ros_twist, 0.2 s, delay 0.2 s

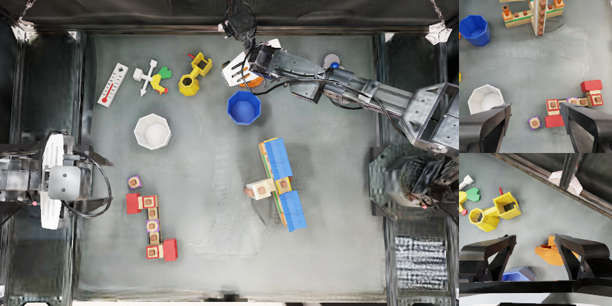R 296 -16 93, 36 34 -87, 53 -84 -11, 55. L -5 236 271, -1 -58 -81, -100 1 1, 54. Camera -8 10 864, 10 -1 -100, 1 -100 1

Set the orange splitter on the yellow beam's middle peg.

right_twist: {linear: {x: 0.010, y: -0.041, z: -0.055}, angular: {x: -0.19, y: 0.12, z: -0.12}}
right_gripper: {position: 0.056}
left_twist: {linear: {x: 0.001, y: 0.000, z: -0.002}, angular: {x: 0.00, y: 0.00, z: 0.00}}
left_gripper: {position: 0.055}
